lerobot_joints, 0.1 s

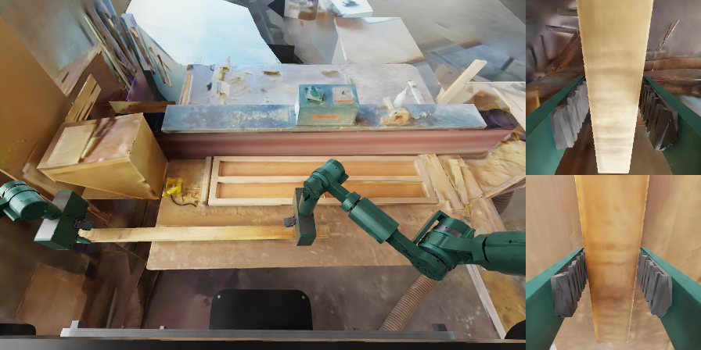R joints -71 94 62 -72 6 90 -49, 356 -124 35, 0 0 -100, 100 3 0, 41. L joints 82 45 -57 -84 -45 70 54, 337 580 36, -1 1 -100, -100 -2 0, 41. Torso joints 128. Base. Camera 63 -1 852, 53 0 -85, 1 -100 1
{"right_j1.pos": -71.2, "right_j2.pos": 93.7, "right_j3.pos": 62.2, "right_j4.pos": -71.9, "right_j5.pos": 6.0, "right_j6.pos": 89.8, "right_j7.pos": -48.9, "right_grip.pos": 51, "left_j1.pos": 82.3, "left_j2.pos": 45.0, "left_j3.pos": -56.8, "left_j4.pos": -84.3, "left_j5.pos": -45.1, "left_j6.pos": 70.2, "left_j7.pos": 53.9, "left_grip.pos": 51, "t1.pos": 128.4, "forward.pos": 0.0, "left.pos": 0.0, "turn_left.pos": 0.0}

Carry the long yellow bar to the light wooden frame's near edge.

{"right_j1.pos": -72.2, "right_j2.pos": 90.4, "right_j3.pos": 62.6, "right_j4.pos": -78.2, "right_j5.pos": 8.1, "right_j6.pos": 93.3, "right_j7.pos": -49.5, "right_grip.pos": 0, "left_j1.pos": 80.9, "left_j2.pos": 45.8, "left_j3.pos": -56.1, "left_j4.pos": -87.8, "left_j5.pos": -43.8, "left_j6.pos": 73.5, "left_j7.pos": 50.6, "left_grip.pos": 0, "t1.pos": 128.4, "forward.pos": 0.0, "left.pos": 0.0, "turn_left.pos": 0.1}
